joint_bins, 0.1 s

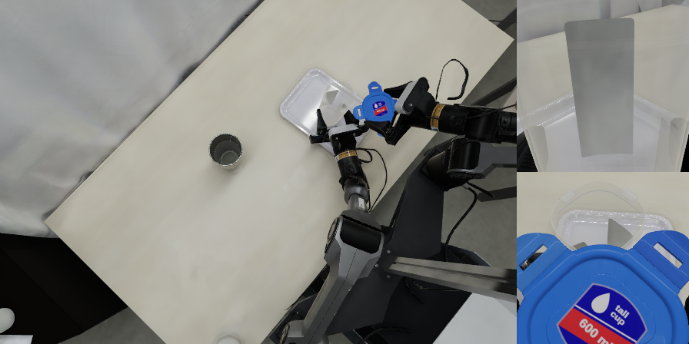R joints 28 44 -25 -29 31 37, 231 -235 210, 73 14 -67, 18 -98 -1, 87. L joints -69 146 -85 -42 -56 22, 322 -211 66, 82 -55 -16, -56 -83 -1, 66. Camera 240 174 965, 13 -13 -98, -73 -69 -1

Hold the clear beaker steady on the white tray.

129 128 128 126 128 130 196 128 128 128 128 128 128 151
